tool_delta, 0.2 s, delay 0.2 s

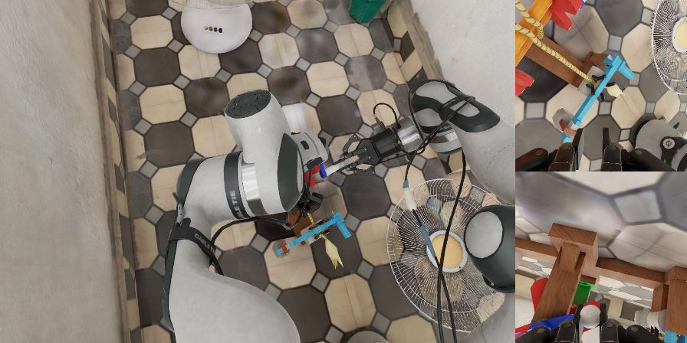R 311 886 298, -81 49 -32, 48 26 -84, 20. L 152 714 131, 39 88 -27, 82 -46 -34, 23. Camera 1003, 8 95 30, 100 -8 0

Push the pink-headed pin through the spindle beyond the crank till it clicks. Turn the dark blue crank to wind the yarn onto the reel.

R499500500500500500480 L500500500500500500501
